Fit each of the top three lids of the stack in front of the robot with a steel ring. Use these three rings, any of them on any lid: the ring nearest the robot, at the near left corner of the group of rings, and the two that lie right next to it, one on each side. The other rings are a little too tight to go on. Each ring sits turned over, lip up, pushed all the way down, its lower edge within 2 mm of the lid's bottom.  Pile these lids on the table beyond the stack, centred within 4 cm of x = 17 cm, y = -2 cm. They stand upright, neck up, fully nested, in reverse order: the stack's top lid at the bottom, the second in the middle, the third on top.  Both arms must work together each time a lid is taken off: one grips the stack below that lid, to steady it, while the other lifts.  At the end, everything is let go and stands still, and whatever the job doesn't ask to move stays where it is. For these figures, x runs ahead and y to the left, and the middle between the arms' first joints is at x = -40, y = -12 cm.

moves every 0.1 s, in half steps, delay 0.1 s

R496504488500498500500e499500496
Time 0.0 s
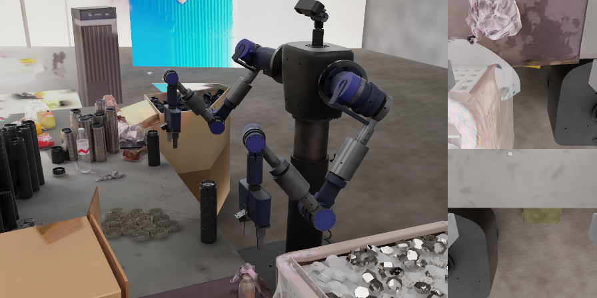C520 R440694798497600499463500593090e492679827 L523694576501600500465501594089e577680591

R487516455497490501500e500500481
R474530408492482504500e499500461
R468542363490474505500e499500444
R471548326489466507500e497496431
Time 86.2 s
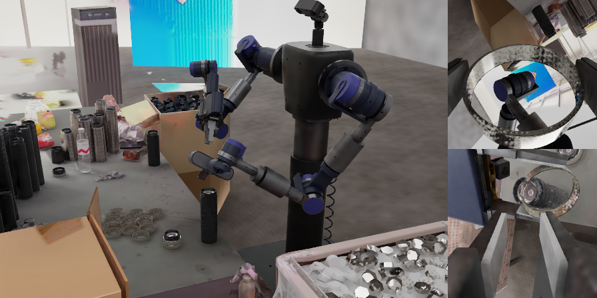C520 R486653689495579438455553572022e494668777 L480674684476534591418442500067e576685626

R498500499501468526500 L501502498477532587500
R499500502502468524500 L500500500477534587500
R497500501502468524500e458486521 L500502500476534589500e503498450
R498500499501468526540e461486520 L501502498476534589500e507498451
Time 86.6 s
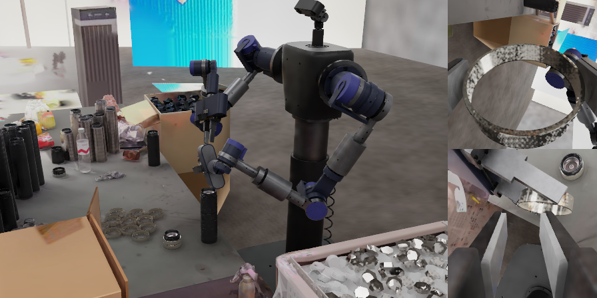C520 R486653689495579438432542560022e488667780 L481674683476534591469408526067e577685617

R497500501503468527540 L501502496475532587500
R497500501504468525540 L500500500477532587500
R497500501501468526522 L500500500476534589500
R499500502501468526506 L500502500476534589500
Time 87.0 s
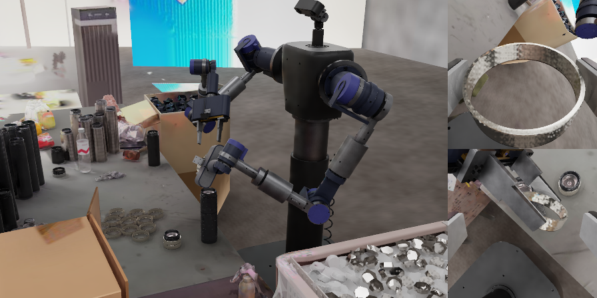C520 R486653689495579439412526540078e480663784 L480674683476534591544420541067e578684609

R500500500504468525500 L500502500477532587500
R498500499504468525500 L501500498477532587500
R498500499501468526500e489494507 L501500498477534587500
R497500501501482515500e502502501 L500500500488518547500
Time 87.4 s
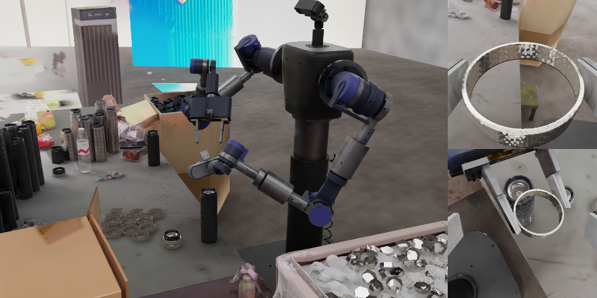C520 R486653689495579439401503513084e474660787 L480674683476534591595488529067e578684604

L500500500498502506500
hold
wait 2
L502514475497500501500e508504507
L512544419496500501500e525514526
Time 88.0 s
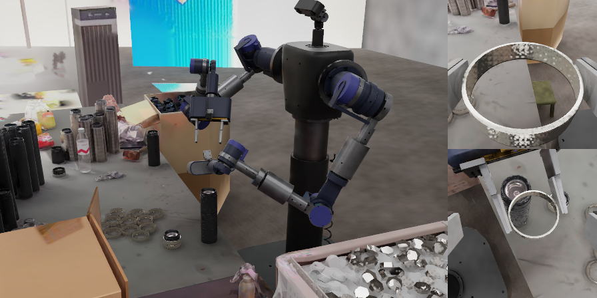C520 R486654689494579439400499508084e474660787 L481675683477534591597500525067e579684603

L528568387494498498500e536520541
L531558413e531516537
L518526468e513506517
L504504495
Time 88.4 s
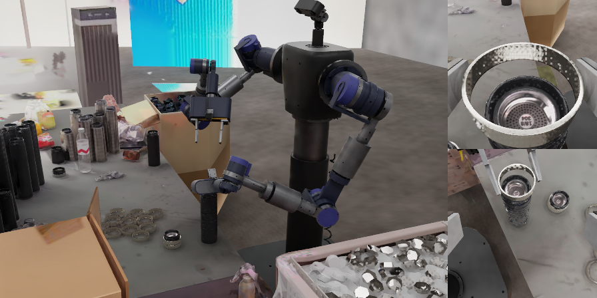C520 R486654689494579439400499508084e474660787 L485686664476537590597501526067e584687609

hold
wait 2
L500504500
L500508500
L500508500
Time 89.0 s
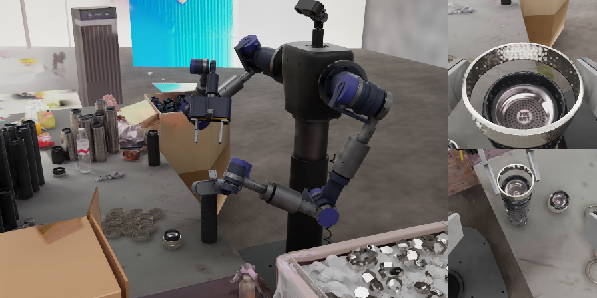C520 R486654689494579439400499508084e474660787 L486686664476537590597501526067e585687609

L500506500
L500506500
L502506501
L502504501
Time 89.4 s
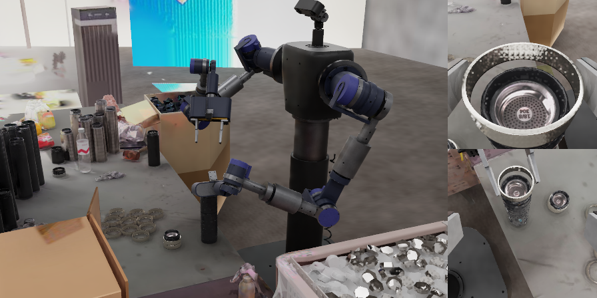C520 R486654689494579439400499508084e474660787 L485688664476537590597501526067e585687609

L500504500
L500506500
L500506500
L500504500
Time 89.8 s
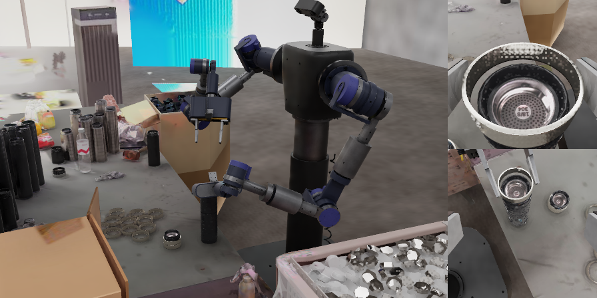C520 R486654689494579439400499508084e474660787 L486689664476537590597501526067e586687609

L500504500
L500506500
L500506500
L502504501
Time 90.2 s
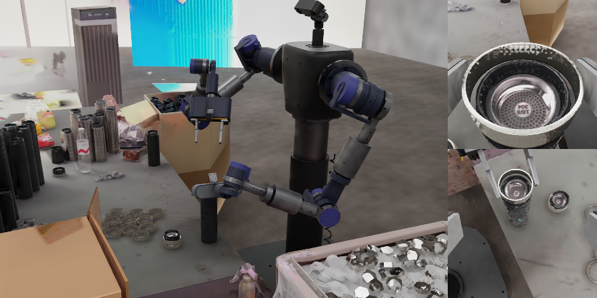C520 R486654689494579439400499508084e474660787 L486690664476537590597501525067e586687609

L502504501
hold
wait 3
L498504499501500498500
L498508499
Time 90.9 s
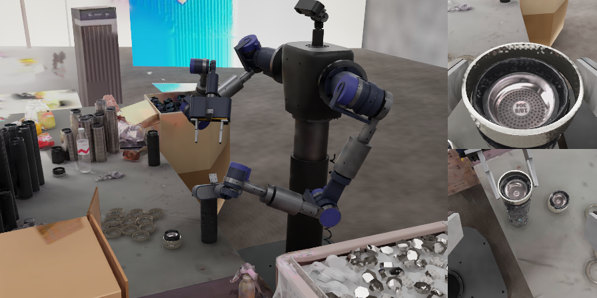C520 R486654689494579439400499508084e474660787 L486691664476537590597500525067e586687610

L499508497
L499508497
L500506500
hold
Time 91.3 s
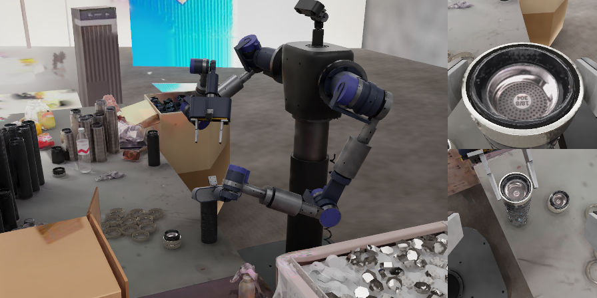C520 R486654689494579439400499508084e474660787 L486692664476537590597500525067e586687610

L500504500
L500504500
L502504501499502504500
L504502501497504509500
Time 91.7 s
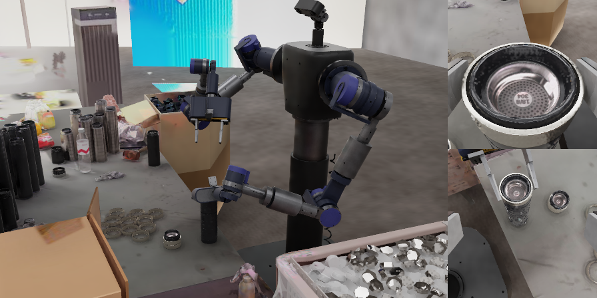C520 R486654689494579439400499508084e474660787 L486693664476537590597501525067e586687610

L502502501498504510500
L500504500498504510500
L501504498497502508500
L502504501498502506500
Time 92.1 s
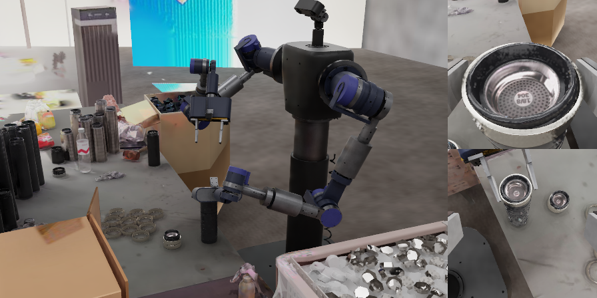C520 R486654689494579439400499508084e474660787 L486694664476537590597508522067e587687610

L502504501
L500502500501498496500
L498504499503496491500
L498504499502496490500
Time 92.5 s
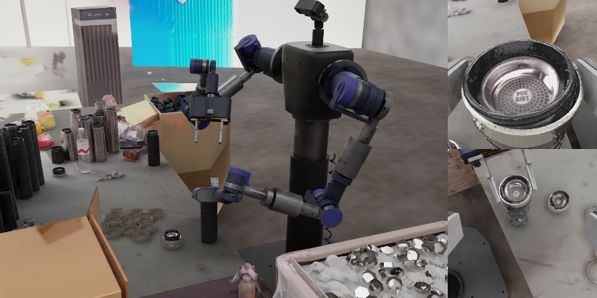C520 R486654689494579439400499508084e474660787 L486694664476537590597509522067e588688610

L498504499502496490500
L498506499503496491500
L500506500503496491500
L501504498500498494500
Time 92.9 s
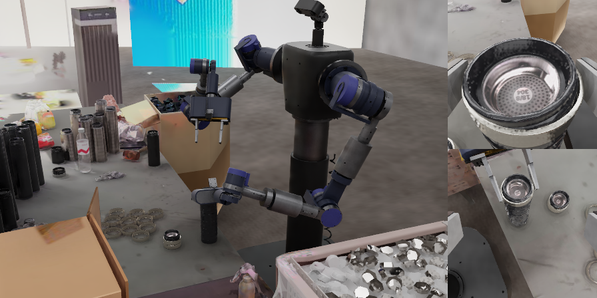C520 R486654689494579439400499508084e474660787 L485694664475536590597503525067e587688610

hold
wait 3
L500502500
L500504500
L500504500
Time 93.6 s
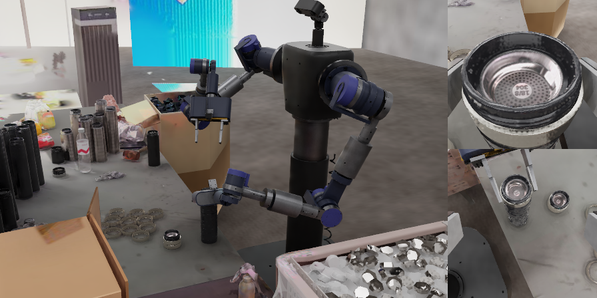C520 R486654689494579439400499508084e474660787 L486695664476537590596499526067e587688610

L500504500
L500506500
L500506500
L500504500
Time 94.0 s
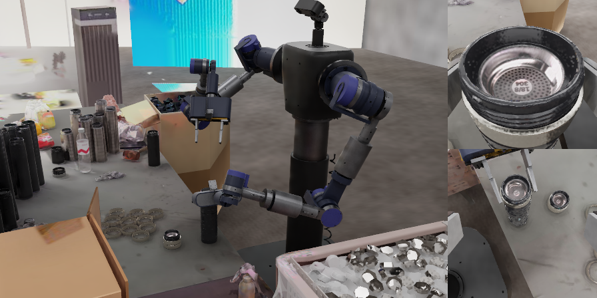C520 R486654689494579439400499508084e474660787 L486696664476537590597499526067e587688610

L500504500
hold
L500502500500500500520
L500502500500500500520
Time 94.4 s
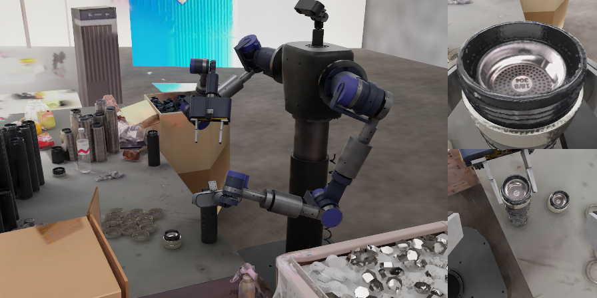C520 R486654689494579439400499508084e474660787 L486697664476537590597499526073e588688610

L500500500500500500507
hold
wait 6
L495520496e496502522
L496560492e490504564
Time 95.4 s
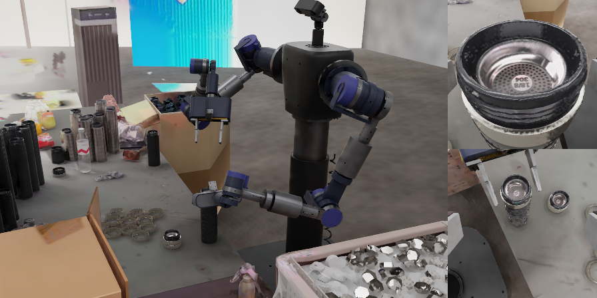C520 R486654689494579439400499508084e474660787 L486698664476537590597499526087e587688611

L504566501e491502571
L504530508e498500535
L501504504
hold
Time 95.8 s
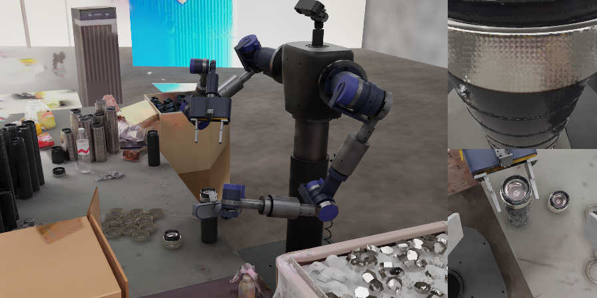C520 R486654689494579439400499508084e475661787 L486708664476537590597499526087e587688621

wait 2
R500510483499500497500e511508498
R498542442498496495500e540528489
R497586401496494494500e571546481
R501626386497494497500e592554480
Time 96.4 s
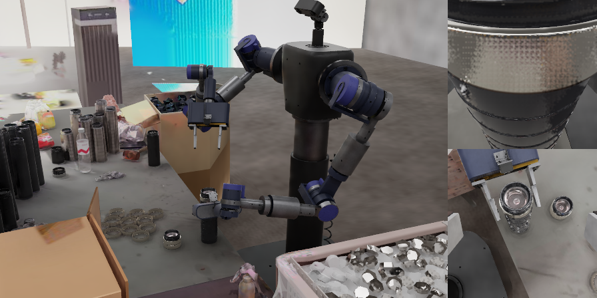C520 R484660680497578437400501507084e480664786 L486708664476537590597499526087e586688621

R509650397502492501500e600550481
R516644425506492502500e589540483
R517596457504496501500e558524491
R512536485e524510498
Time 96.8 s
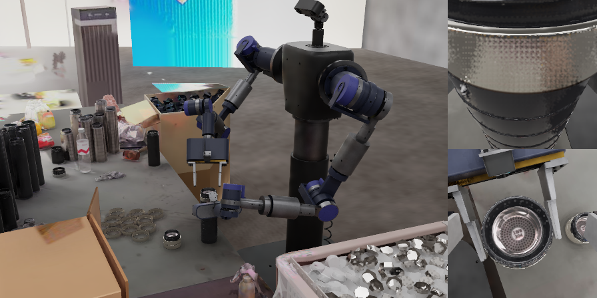C520 R486689661500579438400500501084e498673782 L486708664476537590597499526087e586688621

R503506497
hold
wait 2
R500500500500498500495 L500500500499500502495
R500500500500498500495 L500500500499500502495
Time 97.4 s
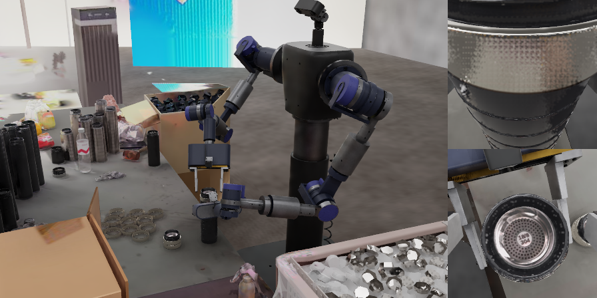C520 R487691660500579438400500501082e501674782 L486708664476537590597499526085e586688621

R500500500500500500490 L500500500500502500490
R500500500500500500490 L500500500500502500490
R500500500500500500490 L500500500500500500490
R500500500500500500490 L500500500500500500490
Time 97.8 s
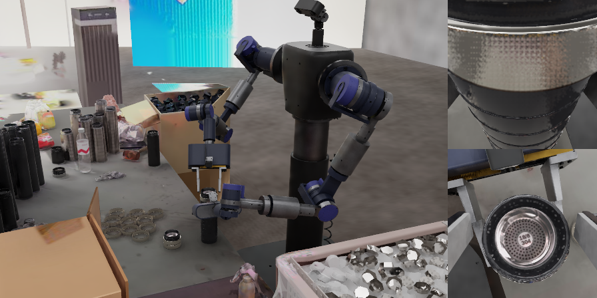C520 R487691660500579438400500500070e500674782 L486708664476537590597499526073e586688621

R500500500500500500490 L500500500500500500490
R500500500500500500490 L500500500500500500490
R502500501500500500490 L500500500500500500490
R500500500500500500490 L500500500500500500495
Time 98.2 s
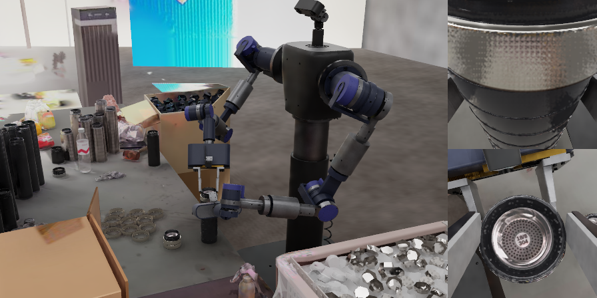C520 R487691660500579438400500500056e500674782 L486708664477537590597500525064e586688621

R500500500500500500495 L500500500500500500495
R500500500500500500495 L500500500500500500495
R500500500500500500495 L500500500500500500505
R500500500500500500505
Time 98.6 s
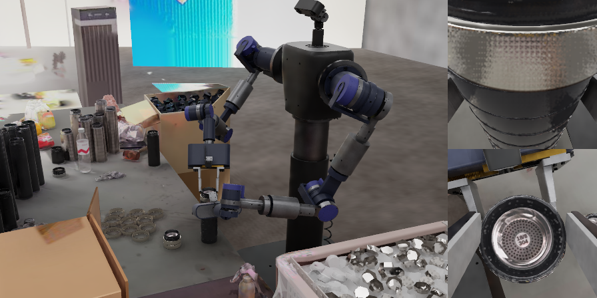C520 R487691660500579438400500500056e500674782 L486708664477537590597500525064e586688621

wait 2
R501494498
R503488497
R501486498
R500484500
R500480500
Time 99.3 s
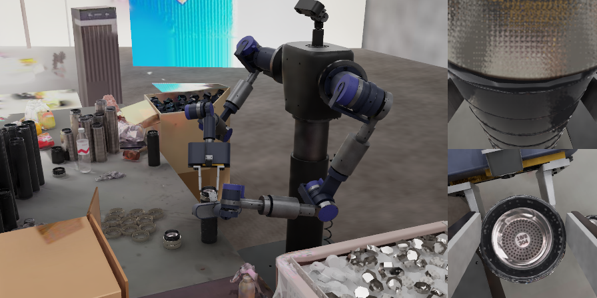C520 R487689660500579438400500500056e500674781 L486708664477537590597500525064e586688621

R500478500
R501476498
R501472498e479486493
R500484500e479490499
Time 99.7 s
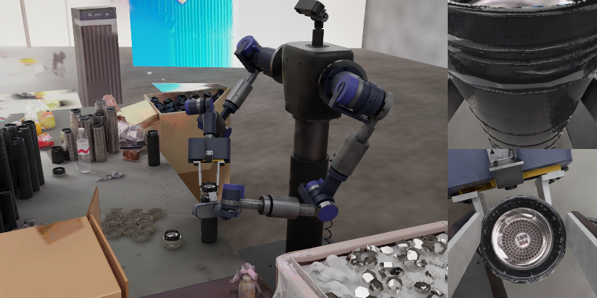C520 R487684659500579438400500500056e499672779 L486708664477537590597500525064e586688621

R498496499
hold
hold
hold
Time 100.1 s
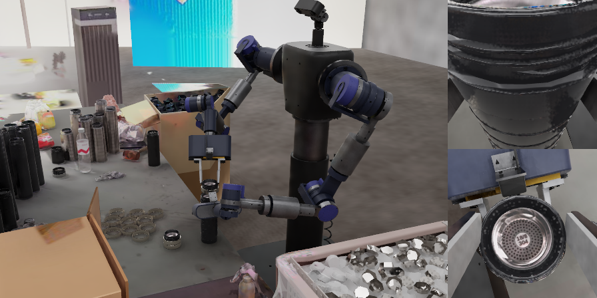C520 R488682659500578438400500500056e496670778 L486708664477537590597500525064e586688621

R486502497e492496499
R446506489502496501500e470480494
R403504480504492501500e447462487
R374494478502490501500e431448484
R369486480500492500500e432444488
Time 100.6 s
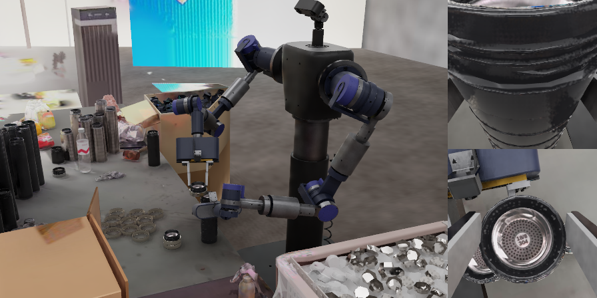C520 R473684656503580440400500495056e489665777 L486708664477537590597500525064e586688621

R386480487498496499500e444448490
R428482493e465468496
R472490496e485488499
R494498498
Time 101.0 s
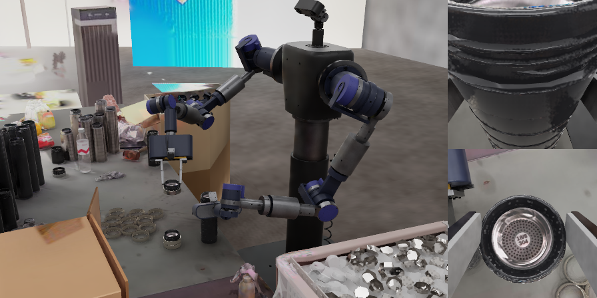C520 R454681654505579439400500492056e479656775 L486708664477537590597500525064e586688621

hold
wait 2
R501516498496498499500e505510508
R501558492492496499500e516528521
R502610490489498496500e526546533
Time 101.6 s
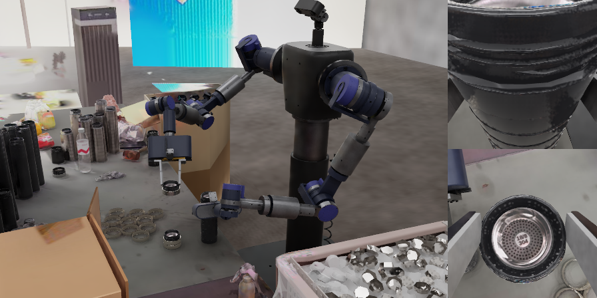C520 R453683653506577437400500491056e480658776 L486708664477537590597500525064e586688621

R500640494487500495500e536554541
R498648506488502498500e540554542
R499630515492504499500e535544538
R500586513e523528525
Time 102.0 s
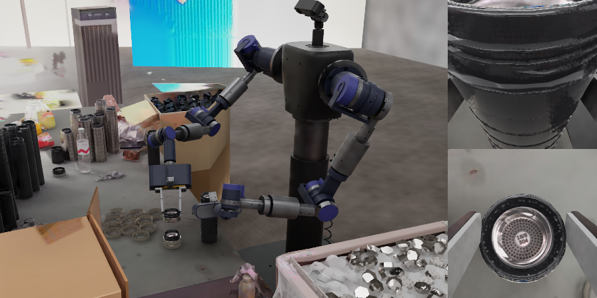C520 R453711652507571430400500490056e486667783 L486708664477537590597500525064e586688621

R500532506e509510510
hold
hold
hold
